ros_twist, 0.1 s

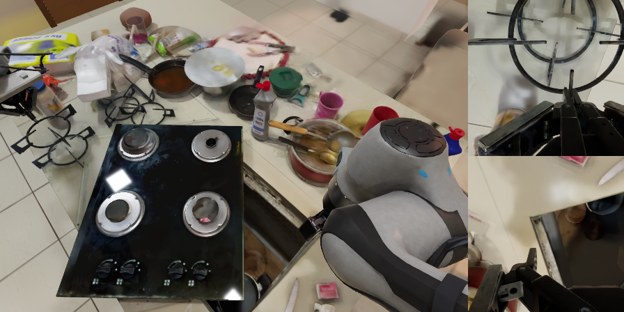R 339 -203 185, 0 0 -100, -50 87 0, 88. L 681 678 141, -3 4 -100, -85 52 4, 3. Camera 150 0 764, 54 2 -84, 4 -100 0

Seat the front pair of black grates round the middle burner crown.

right_twist: {linear: {x: 0.000, y: 0.000, z: 0.000}, angular: {x: 0.00, y: 0.00, z: 0.00}}
right_gripper: {position: 0.088}
left_twist: {linear: {x: -0.004, y: 0.000, z: -0.001}, angular: {x: 0.00, y: 0.00, z: 0.00}}
left_gripper: {position: 0.000}
